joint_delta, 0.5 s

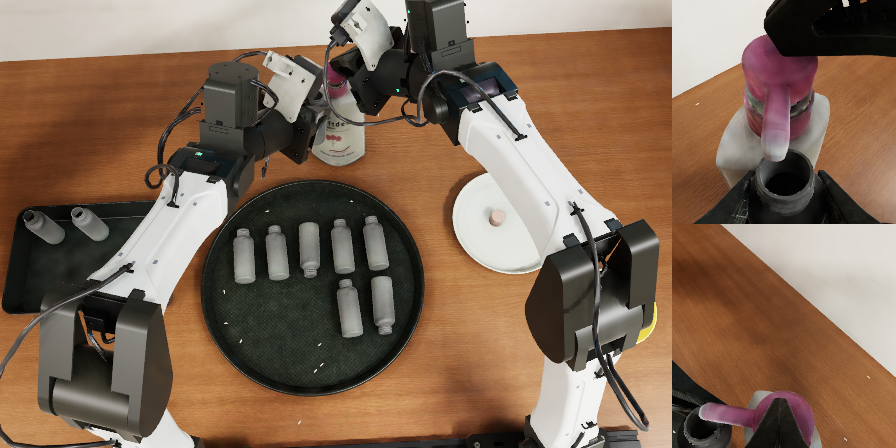R joints 18 117 104 -23 -30 -19, 516 3 253, 53 69 -49, 79 -61 0, 0. L joints -16 105 76 -4 23 11, 484 37 201, 63 -60 -49, -67 -74 5, 30. Camera 24 20 891, 37 0 -93, -5 -100 -2

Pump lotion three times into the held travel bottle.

R500510559435502499501 L500500500500500500470
